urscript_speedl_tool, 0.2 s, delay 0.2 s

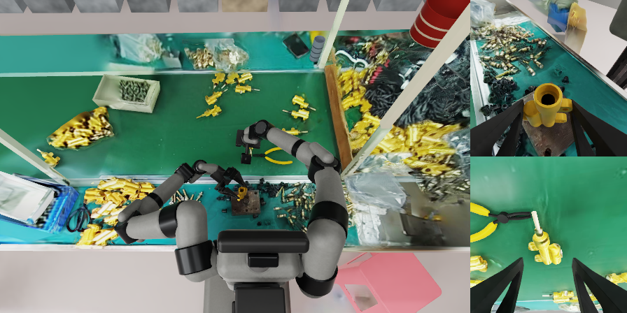R 47 1120 652, 3 95 30, -99 -1 13, 57. L 11 1089 411, 77 40 -49, -53 -1 -85, 54. Camera 1196, -1 89 46, 100 1 0

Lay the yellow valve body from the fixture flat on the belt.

speedl(in_tool([-0.001, 0.001, 0.001, 0.00, 0.00, 0.00]), a=5) # right
rq_move(91) # right
speedl(in_tool([-0.001, 0.002, 0.007, -0.02, 0.02, -0.03]), a=5) # left
rq_move(218) # left
